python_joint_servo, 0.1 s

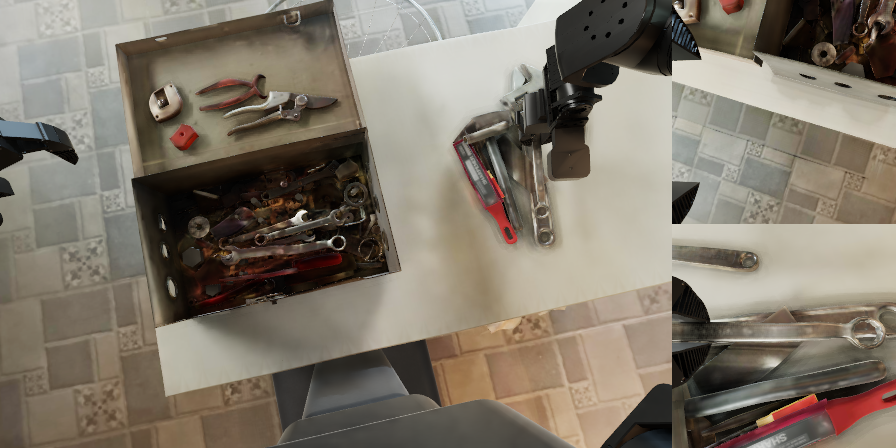R joints 64 -135 -23 -83 25 -38 41, 405 -441 78, -5 -29 -95, 19 94 -30, 17. L joints -88 58 -85 -67 -9 -65 -84, 468 373 221, 1 0 -100, -28 96 0, 93. Camera 227 -16 772, 14 -3 -99, -21 -98 0
right.servo_j([1.111, -2.363, -0.399, -1.454, 0.436, -0.656, 0.715])
right.gripper.move(0.017)
left.servo_j([-1.535, 1.008, -1.480, -1.172, -0.154, -1.132, -1.472])
left.gripper.move(0.093)

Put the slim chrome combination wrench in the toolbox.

right.servo_j([1.085, -2.344, -0.401, -1.491, 0.409, -0.629, 0.747])
right.gripper.move(0.000)
